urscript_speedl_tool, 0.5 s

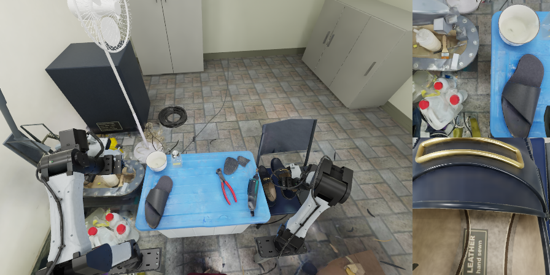R 448 948 463, -16 85 50, 99 13 10, 86. L -384 575 354, -7 86 50, 100 3 9, 97. Camera 1090, -1 76 65, 100 2 0

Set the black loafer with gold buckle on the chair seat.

speedl(in_tool([-0.059, 0.013, 0.079, 0.04, -0.08, 0.02]), a=5) # right
rq_move(140) # right
speedl(in_tool([-0.001, 0.000, -0.001, 0.01, 0.00, 0.00]), a=5) # left
rq_move(0) # left
